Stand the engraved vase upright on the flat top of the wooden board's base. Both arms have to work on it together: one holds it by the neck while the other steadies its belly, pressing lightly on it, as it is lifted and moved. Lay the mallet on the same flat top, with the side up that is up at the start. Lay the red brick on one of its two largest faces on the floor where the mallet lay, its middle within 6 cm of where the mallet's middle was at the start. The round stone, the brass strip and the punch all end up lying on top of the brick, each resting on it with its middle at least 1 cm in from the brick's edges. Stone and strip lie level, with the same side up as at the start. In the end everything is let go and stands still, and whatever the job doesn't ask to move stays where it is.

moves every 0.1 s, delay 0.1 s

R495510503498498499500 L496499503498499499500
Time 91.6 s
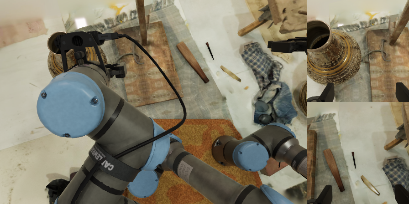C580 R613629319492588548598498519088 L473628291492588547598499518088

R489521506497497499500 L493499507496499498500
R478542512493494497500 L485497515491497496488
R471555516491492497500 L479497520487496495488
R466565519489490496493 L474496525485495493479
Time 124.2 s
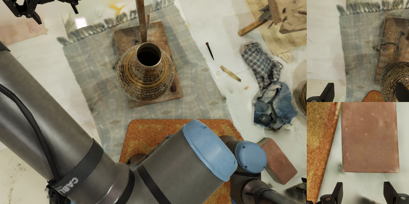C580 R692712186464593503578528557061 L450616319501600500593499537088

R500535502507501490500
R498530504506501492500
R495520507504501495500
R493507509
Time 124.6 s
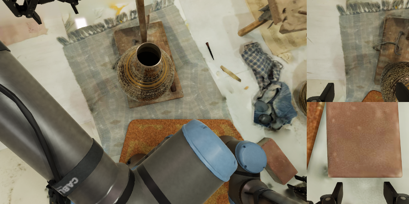C580 R692722187474596511580516557061 L450616319501600500593499537088

R492504510
R491500512
R489500515
R487500519
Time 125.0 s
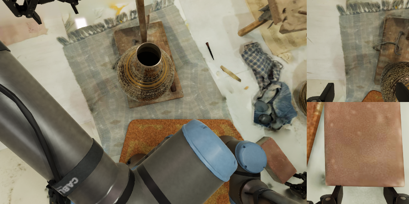C580 R689724190475596512581514557061 L450616319501600500593499537088

R485500521
R484501522500501500500
R484500522
R484500522
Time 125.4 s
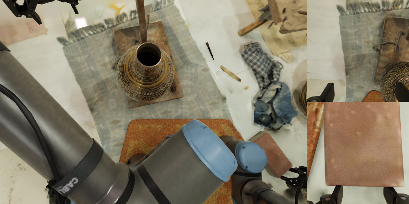C580 R684724197475596511581514557061 L450616319501600500593499537088

R484500522
R483501522
R484501522
R484500523
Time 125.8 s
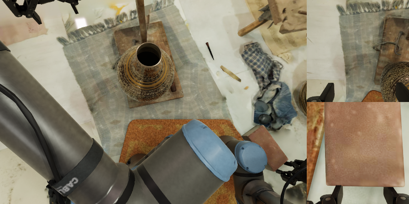C580 R679724205475596511581514557061 L450616319501600500593499537088

R485500523501499500500
R484500523
R485501522501498500500
R484501522
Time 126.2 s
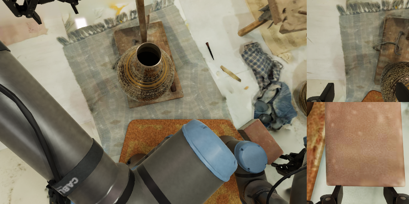C580 R674724213475596512581514557061 L450616319501600500593499537088

R484501522500498501500
R484500522
R484500521
R483500521
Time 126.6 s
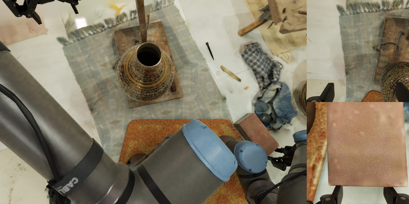C580 R668724220475596511580514559061 L450616319501600500593499537088

R481501520500501500500
R481501520
R482501520500502500500
R482500520
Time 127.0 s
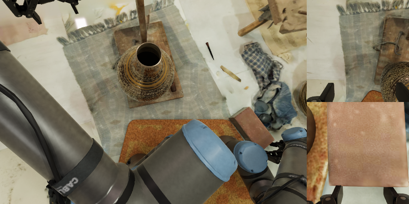C580 R662724228475596511580514558061 L450616319501600500593499537088

R482500520501502500500
R482500520
R483501521500502501500
R484501521500500501500
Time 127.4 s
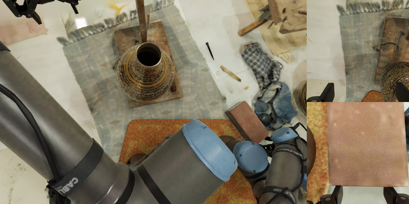C580 R656724235476596512582514556061 L450616319501600500593499537088

R484501522
R485500522501498500500
R486500523500498500500
R487500523500497500500
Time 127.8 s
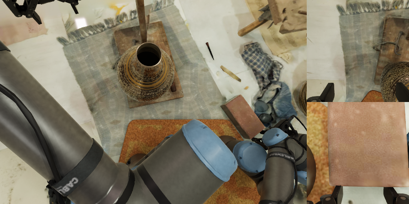C580 R651724243475596512581514557061 L450616319501600500593499537088

R486500523500497500500
R486500522501497500500
R486500522
R488500518501498500500
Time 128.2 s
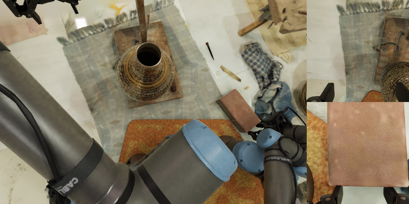C580 R646724251475596511579514559061 L450616319501600500593499537088

R491500514
R495500507
R498501503
hold
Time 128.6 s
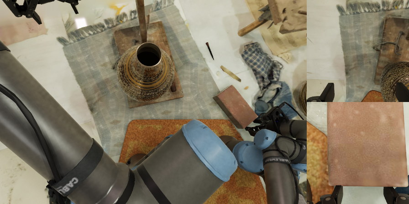C580 R643723255475596511579514560061 L450616319501600500593499537088

hold
hold
hold
R497500503500499500500
R496500505
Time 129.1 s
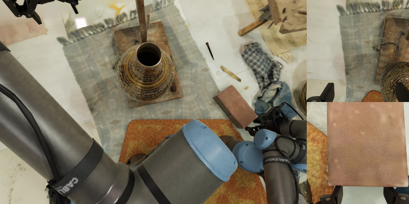C580 R643724255475596511579514560061 L450616319501600500593499537088

R491500512
R489500516500498501500
R486500521
R486500521
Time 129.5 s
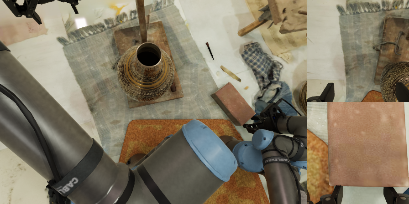C580 R640724260474596510577514562061 L450616319501600500593499537088

R485499523500498500500
R485500521
R484500521500498500500
R484499522501498500500
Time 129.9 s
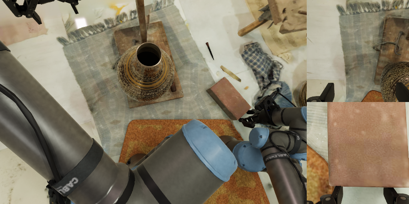C580 R635724267474596509576515563061 L450616319501600500593499537088

R484499522
R484499522
R484499522501499500500
R484499522
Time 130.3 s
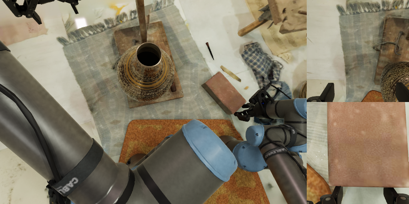C580 R629724275474596509575514565061 L450616319501600500593499537088

R484498522500498500500
R484498522
R483499522
R483499521501499500500
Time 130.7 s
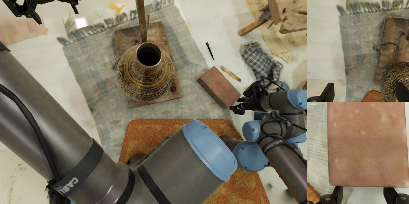C580 R623724282474596508574514566061 L450616319501600500593499537088

R483499521
R483499521
R483499521500499500500
R483498521
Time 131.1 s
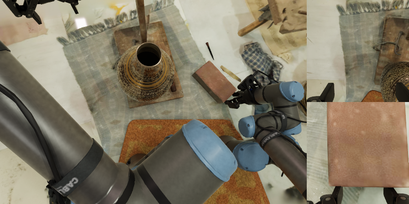C580 R617724289474596508573514567061 L450616319501600500593499537088

R483498521
R482499521
R482499521501499500500
R482499521
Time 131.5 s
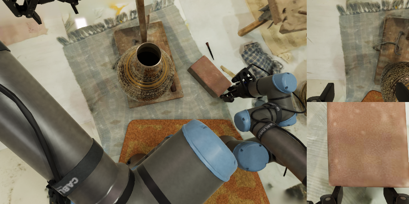C580 R611724296474596508573514567061 L450616319501600500593499537088

R482499521
R482499521
R482499521
R481498521
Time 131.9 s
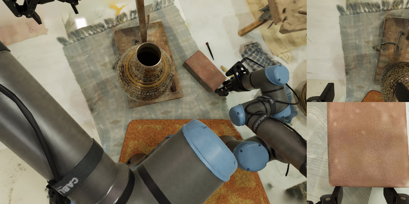C580 R605724303474596508572514568061 L450616319501600500593499537088

R481498520
R481499520
R482499520
R481499521
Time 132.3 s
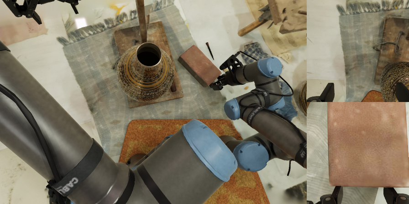C580 R598724310474596508572514568061 L450616319501600500593499537088

R483498519
R484499517
R491499510
R496498504
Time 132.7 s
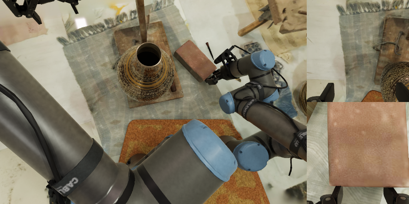C580 R593724316474596508572514568061 L450616319501600500593499537088

R502497498
R503496497
R503498497
R501500498
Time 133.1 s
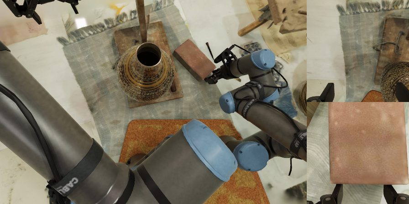C580 R593723316474596509572514568061 L450616319501600500593499537088

hold
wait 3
R502492498
R503484497
R512473498500498499500
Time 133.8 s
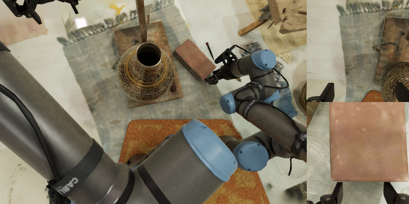C580 R593722315474596508572514568061 L450616319501600500593499537088

R519469501500496497500
R540477509499492491492
R554489516498489487492
R565498521497487484486
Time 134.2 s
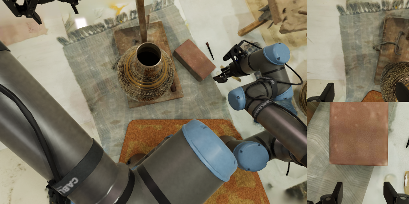C580 R603713317480598506568510572057 L450616319501600500593499537088

R564499521497487485494
R550500516497490488492
R536500511498492491500
R516500505499496496500
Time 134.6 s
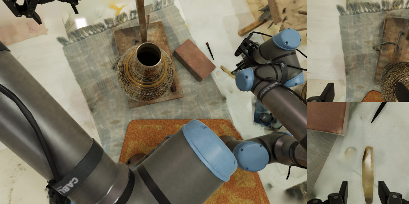C580 R624713323497600500558501582046 L450616319501600500593499537088

R507500503
hold
hold
hold
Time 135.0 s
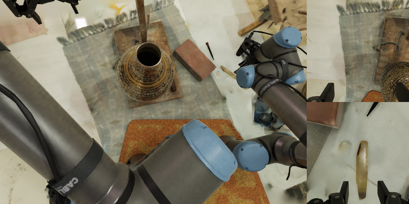C580 R627713324499600500556501583045 L450616319501600500593499537088

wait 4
R500509500
R501518499
R502535497500501499500
R502545497
R501543497
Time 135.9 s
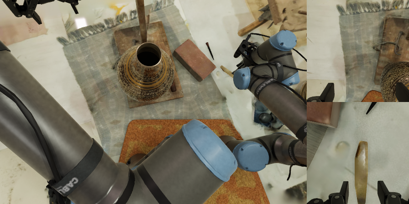C580 R627721325500600501556500583045 L450616319501600500593499537088

R500533498
R500518498
R500511499
R500504499499500500460
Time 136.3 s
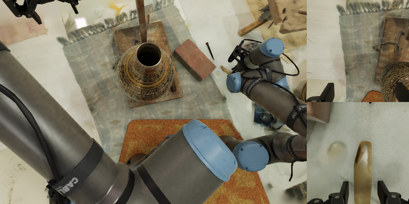C580 R627731324500600500556500583045 L450616319501600500593499537088

R500503499499500500460
R500502498500500500460
R500501499500500500472
R500501499500500500486
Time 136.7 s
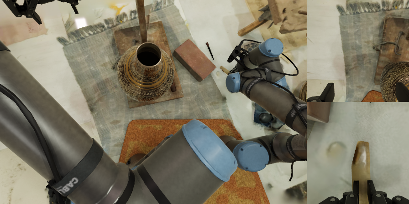C580 R627732324500600500556500583015 L450616319501600500593499537088

R500501498499500500486
R500501498500500500486
hold
hold
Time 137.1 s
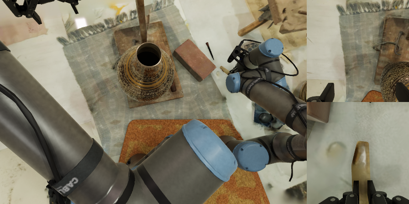C580 R627732324500600501557500582015 L450616319501600500593499537088

hold
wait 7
R500493499
R500485499
R500468500
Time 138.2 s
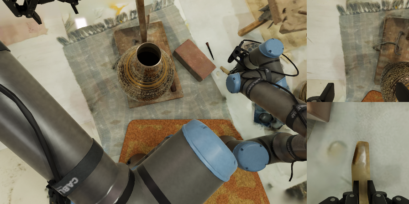C580 R627731324500600500557500582015 L450616319501600500593499537088

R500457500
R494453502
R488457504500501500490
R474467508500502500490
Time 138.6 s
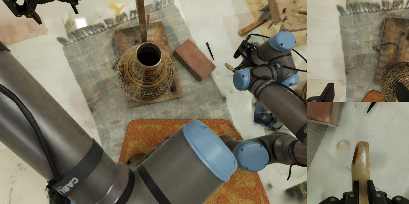C580 R626717324500600500557500582014 L450616319501600500593499537088

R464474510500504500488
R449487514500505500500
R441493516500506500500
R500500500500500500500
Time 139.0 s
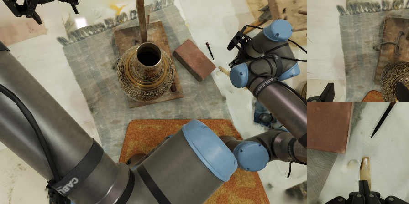C580 R612709328500600500561500579000 L450616319501600500593499537088

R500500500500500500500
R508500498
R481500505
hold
